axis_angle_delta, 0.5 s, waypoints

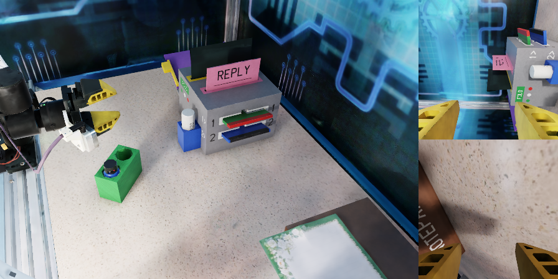R 302 -384 46, 62 9 -78, -78 21 -59, 47. L 228 92 221, 100 -2 0, 0 -1 -100, 49. Camera 160 -514 658, 32 67 -67, 91 -41 3

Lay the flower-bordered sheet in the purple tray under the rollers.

right position: 5.8 -3.7 4.3; rotation: -0.13 -0.99 0.11 26.1; gripper: 4.0
left gripper: 5.0
